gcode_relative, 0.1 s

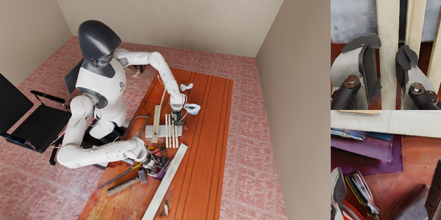R 503 -370 130, 53 -4 -85, -8 -100 0, 78. L 510 58 46, 6 -19 -98, -95 -31 0, 14. Camera 654 -681 1170, -19 59 -79, 95 30 0

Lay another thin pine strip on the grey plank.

T1 G91 G1 X0.0 Y0.0 Z0.0 A0.0 B0.0 C0.0 S78.7
T2 G91 G1 X0.0 Y-0.2 Z-0.6 A0.0 B0.0 C0.0 S0.0
